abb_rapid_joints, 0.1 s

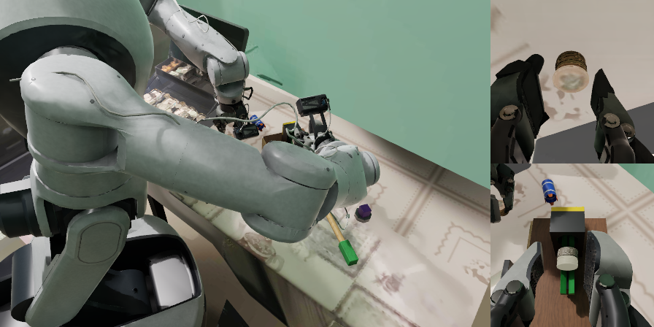R joints -7 -55 -25 -65 -36 -40 -29, 470 -39 175, 8 94 -34, 100 -8 0, 34. L joints 34 -54 -6 -93 47 -29 -68, 332 161 28, 0 0 -100, -100 0 0, 36. Camera 70 -662 844, 24 63 -74, 93 -36 0
T_ROB_R: MoveAbsJ [-7.5,-54.8,-25.3,-65.0,-36.1,-39.7,-28.9], vmax, fine, tool0;
T_ROB_R: g_MoveTo 33.7;
T_ROB_L: MoveAbsJ [34.0,-53.7,-5.7,-92.6,47.0,-28.9,-67.7], vmax, fine, tool0;
T_ROB_L: g_MoveTo 36.1;

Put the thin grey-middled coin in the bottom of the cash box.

T_ROB_R: g_MoveTo 34.3;
T_ROB_L: g_MoveTo 22.1;
